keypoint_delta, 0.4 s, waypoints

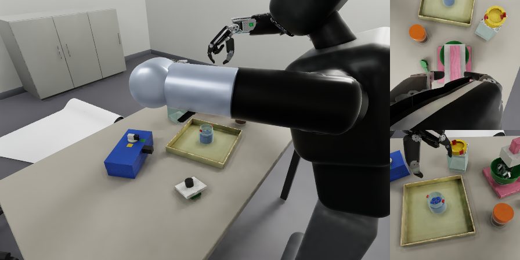R 95 304 942, -14 88 -45, -96 -1 27, 33, tips 1 21 144, -8 72 133, -10 40 76, -28 43 76, -45 48 72. L -13 369 710, 19 98 8, -12 -5 99, 86, tips -21 -17 141, -11 81 132, 0 49 79, 16 48 69, 34 54 70. Camera 496, 0 56 83, 100 0 0

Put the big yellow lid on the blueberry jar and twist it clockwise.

R499500500507499499496499501t500501500i500499500m500500500r500500500 L508500595434504496382496485t500501500i500500500m500500500
